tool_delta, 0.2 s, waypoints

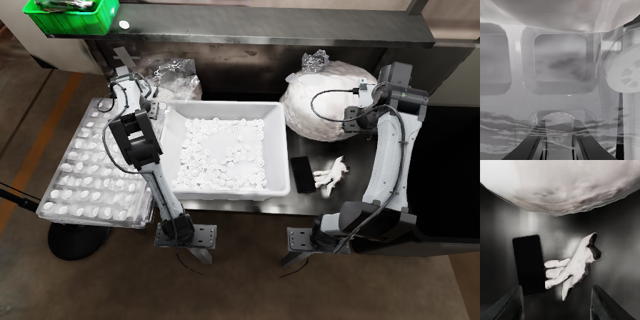R 333 595 442, 1 90 44, 100 1 -4, 46. L -348 798 629, 5 96 27, 99 -2 -11, 20. Camera 901, 0 88 48, 100 0 0

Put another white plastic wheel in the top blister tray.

L501503489501503500515
